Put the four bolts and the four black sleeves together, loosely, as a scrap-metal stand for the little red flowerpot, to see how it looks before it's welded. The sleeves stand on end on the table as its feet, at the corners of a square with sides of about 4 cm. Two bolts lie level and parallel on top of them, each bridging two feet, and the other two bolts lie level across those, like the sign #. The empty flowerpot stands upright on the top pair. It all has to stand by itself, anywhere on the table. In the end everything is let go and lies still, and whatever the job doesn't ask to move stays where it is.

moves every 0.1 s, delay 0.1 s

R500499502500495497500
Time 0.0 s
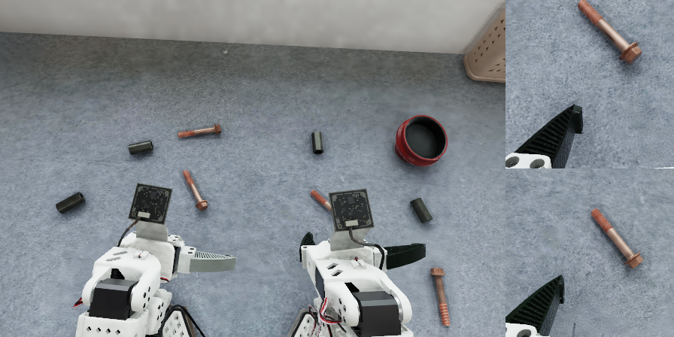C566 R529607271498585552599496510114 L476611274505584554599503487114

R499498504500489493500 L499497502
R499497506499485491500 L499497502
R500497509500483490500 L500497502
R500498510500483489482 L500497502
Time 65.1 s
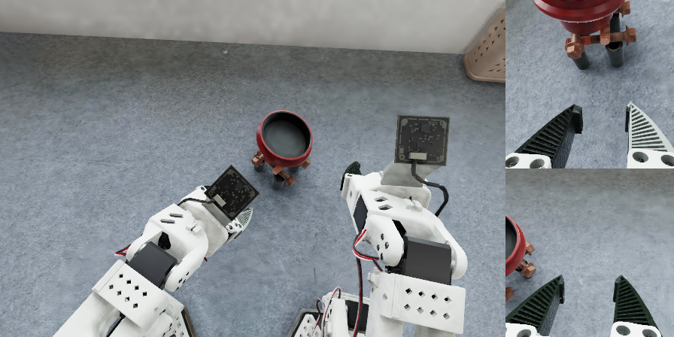C566 R540587288516568571599490487029 L498600282539569562573518434029

R502498499
R502498499
hold
hold
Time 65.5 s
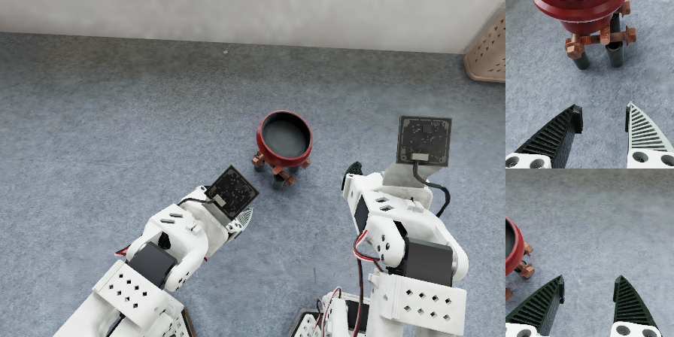C566 R540586288517568571599490486029 L498600282539569562573518434029

hold
hold
hold
hold
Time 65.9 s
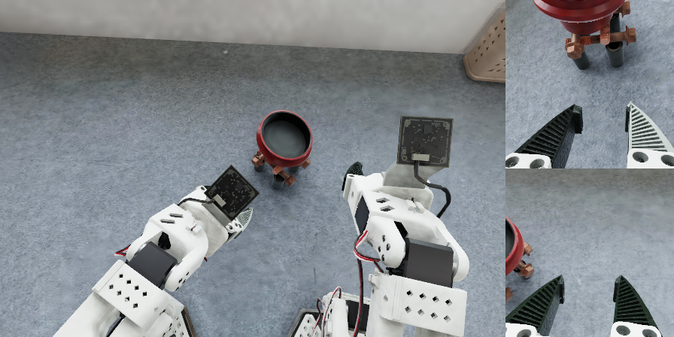C566 R540586287517568571599490486029 L498600282539569562573518434029

hold
hold
hold
hold
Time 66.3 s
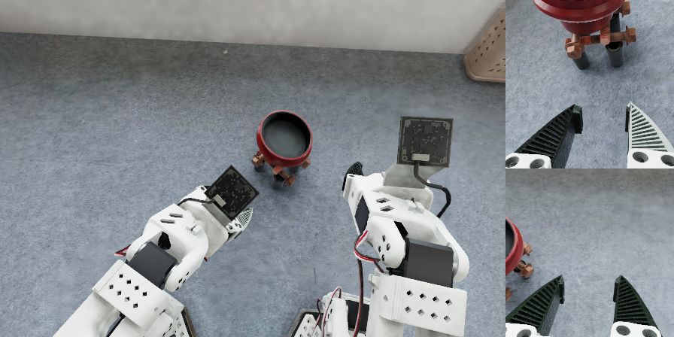C566 R540586287517568571599490486029 L498600282539569562573518434029

hold
hold
hold
hold
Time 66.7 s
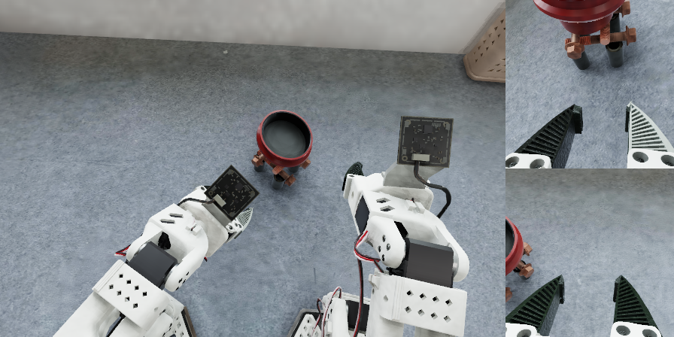C566 R540586287517568571599490486029 L498600282539569562573518434029

done
